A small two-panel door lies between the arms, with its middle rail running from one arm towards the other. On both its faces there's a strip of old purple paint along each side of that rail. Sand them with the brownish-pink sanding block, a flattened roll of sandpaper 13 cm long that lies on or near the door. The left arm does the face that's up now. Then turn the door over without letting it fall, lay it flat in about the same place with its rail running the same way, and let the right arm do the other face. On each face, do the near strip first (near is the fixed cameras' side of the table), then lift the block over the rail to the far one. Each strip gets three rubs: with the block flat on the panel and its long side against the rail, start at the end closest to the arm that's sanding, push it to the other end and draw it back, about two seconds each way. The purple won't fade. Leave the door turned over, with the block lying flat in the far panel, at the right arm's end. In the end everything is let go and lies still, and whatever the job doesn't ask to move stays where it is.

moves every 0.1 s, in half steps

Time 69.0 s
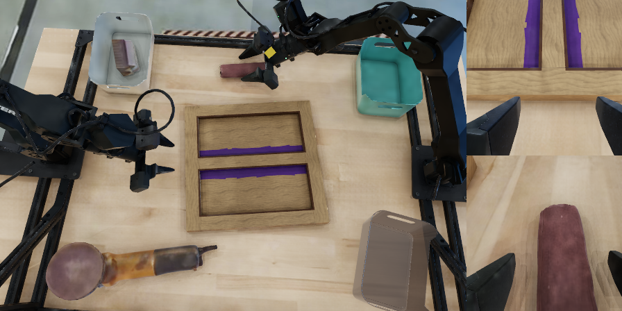C568 R508692388419558495493500600066 L468679318570571504506500400055

hold
R500500500500498500460
R500500500500498500460
R500500500500500500460
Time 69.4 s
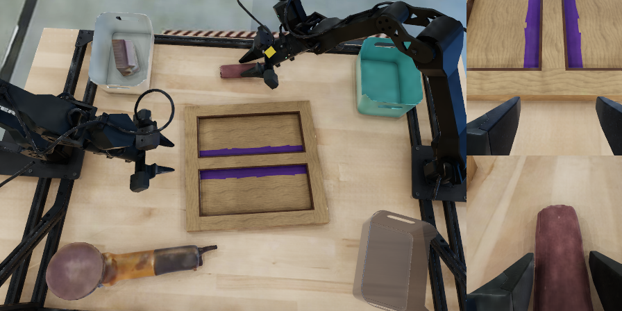C568 R508692388419558494493500600038 L468678318570571504506500400055

R500500500500500500463
R501500498500500500463
R501500498500500500463
R501486498 L511510501
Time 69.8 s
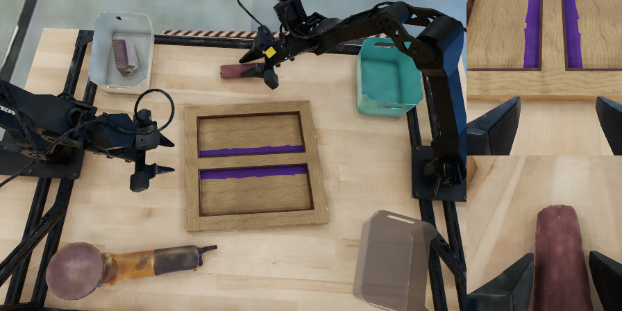C568 R508692388419558494493500600038 L468679318570571504507500400055

R500470500 L521520503
R502452492 L537534502
R503442484 L547542501
R511452456 L541538502
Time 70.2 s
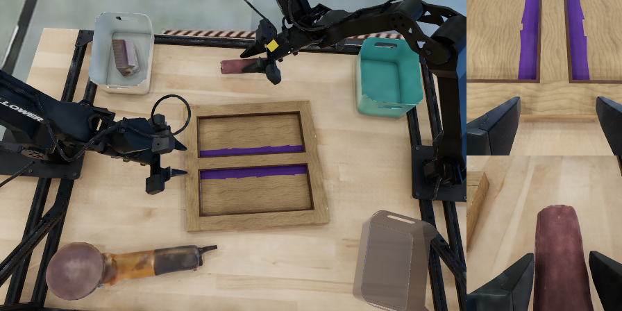C568 R509683385419558494493500600038 L476685318570571504507499400055

R516466432 L528530503
R522484406 L513520502
R526492393 L504514500
R527498386 L500512500
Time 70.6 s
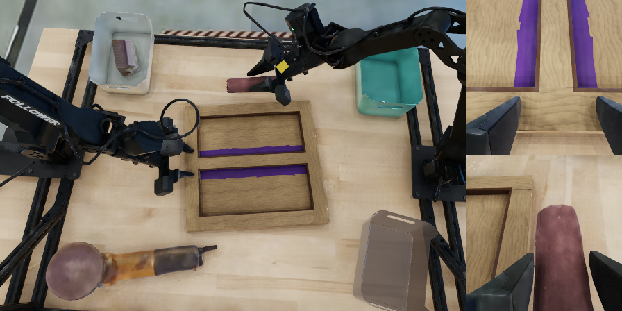C568 R514680366419559494493500600038 L478689318570571504507499400055

R529498387 L500510500
R527498386 L500510500
R526496384497500501490 L500510500
R526498384 L497508501
